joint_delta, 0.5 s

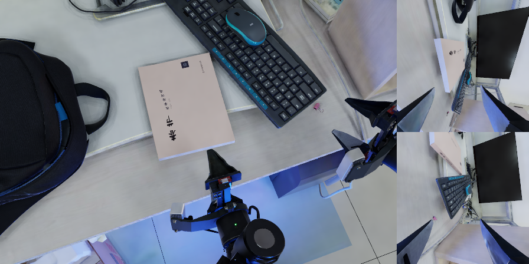R joints -17 80 25 36 -40 -90, 373 -319 134, 89 36 -28, 34 -11 94, 88. L joints -59 116 64 32 -54 -105, 375 -48 126, 96 -5 -26, 26 -3 97, 88. Camera 234 35 795, 31 -12 -94, -36 -93 0

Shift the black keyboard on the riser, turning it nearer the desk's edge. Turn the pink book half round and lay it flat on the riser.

R494533553466472380500 L499498501499493499500
